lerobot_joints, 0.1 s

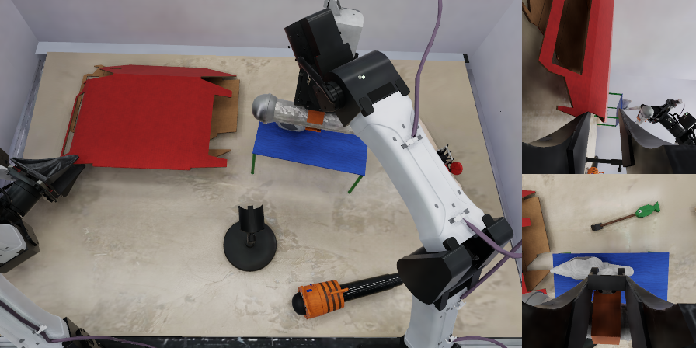R joints 29 115 129 -67 28 31, 445 -114 258, 68 -13 -72, -18 -98 1, 37. L joints 37 122 37 75 65 -84, 385 388 83, 88 -47 -7, 7 0 100, 30. Camera 13 10 862, 41 -3 -91, 0 -100 3
{"right_j1.pos": 29.2, "right_j2.pos": 115.2, "right_j3.pos": 128.8, "right_j4.pos": -67.1, "right_j5.pos": 27.6, "right_j6.pos": 31.2, "right_grip.pos": 42, "left_j1.pos": 37.1, "left_j2.pos": 121.8, "left_j3.pos": 36.9, "left_j4.pos": 75.2, "left_j5.pos": 64.9, "left_j6.pos": -84.3, "left_grip.pos": 35}

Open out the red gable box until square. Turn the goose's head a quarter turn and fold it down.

{"right_j1.pos": 27.7, "right_j2.pos": 110.6, "right_j3.pos": 131.0, "right_j4.pos": -71.5, "right_j5.pos": 30.9, "right_j6.pos": 32.8, "right_grip.pos": 24, "left_j1.pos": 36.6, "left_j2.pos": 120.5, "left_j3.pos": 38.3, "left_j4.pos": 73.1, "left_j5.pos": 66.0, "left_j6.pos": -84.6, "left_grip.pos": 35}
